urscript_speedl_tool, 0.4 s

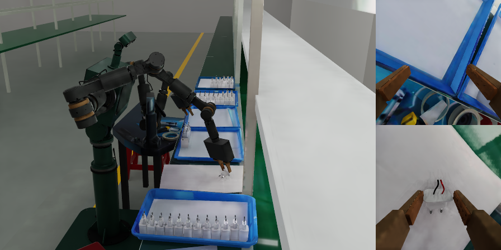R 175 791 1583, 34 94 0, 55 -20 -81, 38. L 8 755 2279, 50 86 -2, 42 -27 -87, 72. Camera 836, 0 34 94, 100 0 0

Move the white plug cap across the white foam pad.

speedl(in_tool([-0.003, -0.004, 0.010, 0.00, 0.00, 0.00]), a=5) # right
rq_move(144) # right
speedl(in_tool([0.000, 0.000, 0.000, 0.00, 0.00, 0.00]), a=5) # left
rq_move(0) # left
